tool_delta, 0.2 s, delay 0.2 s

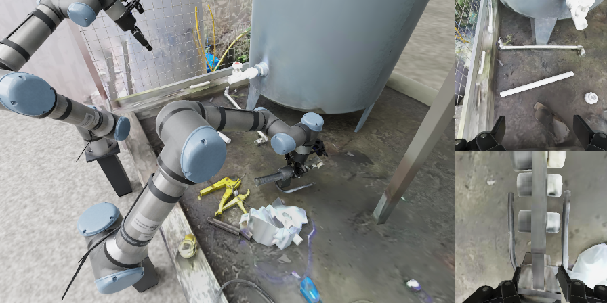R 288 814 676, -3 100 8, 35 9 -93, 52. L -366 424 1108, 44 86 25, 45 2 -89, 88. Camera 958, 0 71 70, 100 0 0

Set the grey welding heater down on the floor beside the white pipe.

R438411445500499492460
